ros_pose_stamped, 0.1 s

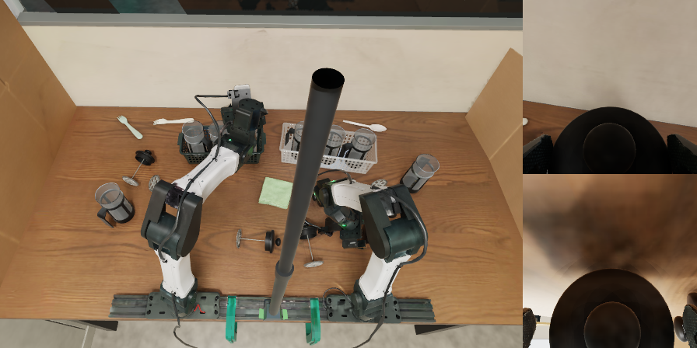R 221 -281 38, -10 -64 -76, 99 -15 0, 91. L 523 102 276, 95 10 -29, 13 -99 9, 71. Camera -153 43 979, 53 0 -85, 2 -100 1
right_pose: {position: {x: 0.2207, y: -0.2815, z: 0.0380}, orientation: {x: 0.710, y: 0.613, z: -0.264, w: 0.224}}
right_gripper: {position: 0.0909}
left_pose: {position: {x: 0.5230, y: 0.1016, z: 0.2758}, orientation: {x: -0.799, y: -0.081, z: -0.596, w: 0.003}}
left_gripper: {position: 0.0712}

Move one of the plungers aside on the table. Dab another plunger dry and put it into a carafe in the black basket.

right_pose: {position: {x: 0.2206, y: -0.2814, z: 0.0379}, orientation: {x: 0.710, y: 0.613, z: -0.264, w: 0.224}}
right_gripper: {position: 0.0918}
left_pose: {position: {x: 0.5240, y: 0.0996, z: 0.2695}, orientation: {x: -0.800, y: -0.079, z: -0.595, w: 0.001}}
left_gripper: {position: 0.0304}
